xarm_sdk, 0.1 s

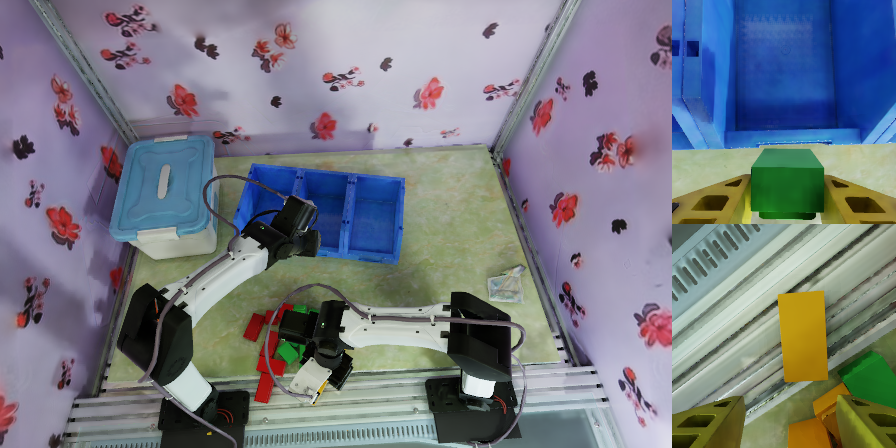R 50 27 73, -24 13 -96, 59 81 -4, 46. L 359 61 139, 50 -20 -84, -22 -97 10, 31. Camera -105 -3 953, 53 -2 -85, -6 -100 -2
right.set_servo_cartesian([49.6, 27.4, 72.5, -177.7, -15.8, 143.2])
right.set_gripper_position(417)
left.set_servo_cartesian([359.0, 60.7, 138.8, 173.1, -32.0, -9.4])
left.set_gripper_position(285)

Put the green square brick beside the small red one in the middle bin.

right.set_servo_cartesian([41.9, 41.3, 78.3, -179.3, -19.4, 147.7])
right.set_gripper_position(408)
left.set_servo_cartesian([441.3, 24.4, 146.4, 167.8, -35.8, -7.4])
left.set_gripper_position(2)
